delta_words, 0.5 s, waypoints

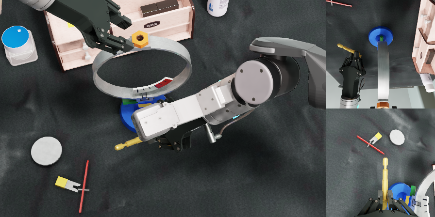R -20 772 338, -63 77 2, -38 -33 86, 10. L -58 599 424, 64 76 7, -12 1 99, 34. Camera 860, 0 89 45, 100 0 0

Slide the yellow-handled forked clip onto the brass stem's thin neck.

R up 14 away 10 tipnear 2 cw 15 tipleft 16 close 10 L left 25 near 15 tipnear 9 ccw 15 tipleft 1 close 1
